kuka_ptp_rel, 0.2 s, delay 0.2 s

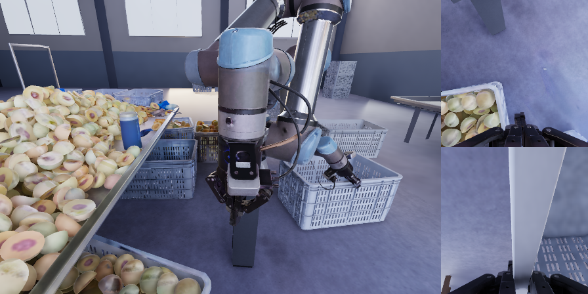R joints -153 -34 112 -180 -47 -70, -536 71 259, -68 -16 -71, 21 -98 2, 16. L joints 150 -105 135 -120 -90 -2, 50 657 520, 1 1 -100, -89 46 -1, 0. Camera 62 991 804, 5 -92 -38, -100 -6 1

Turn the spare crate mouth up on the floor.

R: GRIP(0.0)
